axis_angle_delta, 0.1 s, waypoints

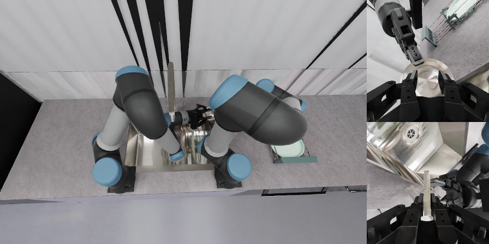R 342 -265 180, -8 84 -53, -71 33 63, 11. L 325 -208 164, 30 -91 -29, -66 2 -75, 34. Camera -162 -25 944, 49 -3 -87, -4 -100 2

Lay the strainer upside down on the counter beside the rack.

right position: 0.0 0.1 0.0; rotation: 0.79 -0.60 -0.13 0.3; gripper: 0.0
left position: 0.0 0.0 -0.1; rotation: 0.08 -0.86 0.50 0.4; gripper: 5.0
